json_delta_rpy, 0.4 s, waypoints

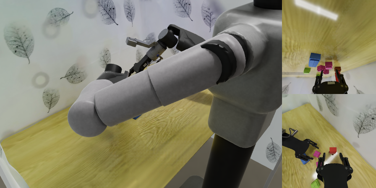R 541 -18 106, 38 57 -73, 82 -57 -1, 56. L 472 57 47, 33 -55 -77, 86 50 1, 52. Camera -182 620 632, 60 -59 -54, -70 -71 0

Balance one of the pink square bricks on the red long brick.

{"right": {"position": {"x": 1.8, "y": -3.8, "z": 11.7}, "rotation": {"roll": 0.1, "pitch": -0.5, "yaw": 0.0}, "grip": 0.82}, "left": {"position": {"x": -0.1, "y": -0.1, "z": -0.3}, "grip": 0.73}}
